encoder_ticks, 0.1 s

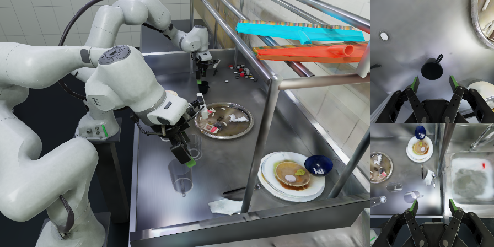R joints 141 72 -144 -162 49 117 -32, 368 -276 357, 48 1 -88, 2 -100 0, 87. L joints 45 34 -16 -102 10 139 55, 588 647 95, 9 1 -100, -50 -87 -5, 87. Camera 284 -774 850, 11 79 -61, 99 -13 1
3655,2870,409,208,2608,3377,1679,87,2562,2435,1866,890,2166,3626,2678,87

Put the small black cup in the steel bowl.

3655,2870,409,208,2608,3377,1679,87,2554,2469,1872,908,2173,3647,2673,88
